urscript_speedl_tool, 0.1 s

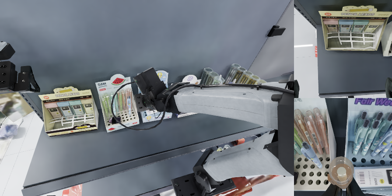R -15 418 418, -27 67 69, 94 4 33, 9. L -359 245 281, -12 87 47, 97 1 23, 98. Camera 562, 0 69 72, 100 0 0

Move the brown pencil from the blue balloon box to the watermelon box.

speedl(in_tool([0.000, -0.150, 0.008, -0.01, 0.04, -0.11]), a=5) # right
rq_move(246) # right
speedl(in_tool([0.000, 0.000, 0.000, 0.00, 0.00, 0.00]), a=5) # left
rq_move(0) # left
